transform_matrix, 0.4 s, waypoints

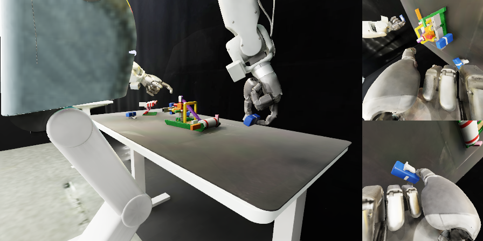R 403 -390 92, -5 36 -93, -7 93 36, 19, tips -35 -82 200, -32 -107 199, -18 -75 101, 2 -78 93, 20 -85 82. L 458 171 162, 0 -84 -54, 90 23 -36, 74, tips -57 59 199, -58 146 199, -21 77 100, 0 79 94, 18 86 83. Camera -139 -683 200, 63 75 -19, 77 -64 0
right matrix: -0.997 -0.068 -0.049 0.403 -0.081 0.931 0.356 -0.390 0.022 0.359 -0.933 0.092; gripper: 0.019; thumb: -0.035 -0.082 0.200; index: -0.032 -0.107 0.199; middle: -0.018 -0.075 0.101; ring: 0.002 -0.078 0.093; little: 0.020 -0.085 0.082
left matrix: -0.427 0.904 -0.005 0.458 0.487 0.226 -0.844 0.171 -0.762 -0.363 -0.537 0.162; gripper: 0.074; thumb: -0.057 0.059 0.199; index: -0.058 0.146 0.199; middle: -0.021 0.077 0.100; ring: 0.000 0.079 0.094; little: 0.018 0.086 0.083

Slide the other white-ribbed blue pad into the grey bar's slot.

right matrix: -0.985 0.165 -0.044 0.388 0.087 0.707 0.701 -0.277 0.147 0.687 -0.711 0.100; gripper: 0.000; ring: 0.002 -0.078 0.094
left matrix: -0.697 0.716 -0.044 0.450 0.192 0.127 -0.973 0.187 -0.691 -0.686 -0.226 0.196; gripper: 0.077
